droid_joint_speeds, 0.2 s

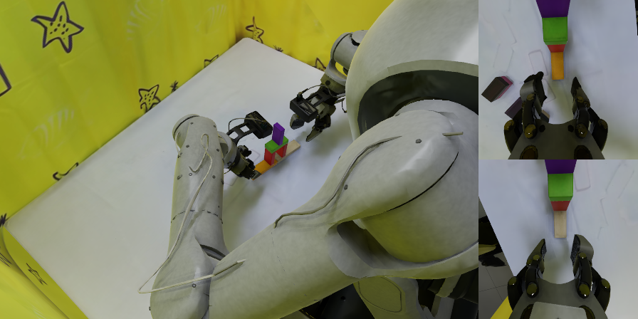R joints -106 -49 78 -126 -63 -39 55, 237 -145 52, 18 51 -84, 94 -33 1, 50. L joints 45 -56 -24 -94 57 -56 -41, 298 33 52, -18 -51 -84, -94 33 0, 50. Camera 51 464 788, 31 -48 -82, -84 -55 0

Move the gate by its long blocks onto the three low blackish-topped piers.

[0.02, -0.01, -0.03, 0.03, -0.03, 0.01, -0.02, 0.59, -0.01, -0.01, 0.04, 0.03, 0.03, 0.02, 0.05, 0.59]
